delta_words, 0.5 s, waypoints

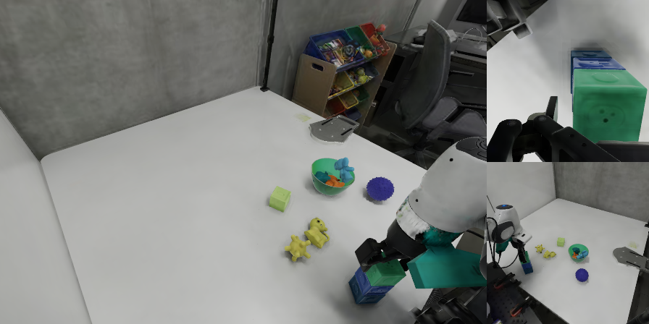R 330 519 239, 0 100 0, -100 0 -3, 88. Camera 655, 2 67 75, 100 -4 0

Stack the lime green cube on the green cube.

R left 13 up 40 away 21 cw 2 close 1
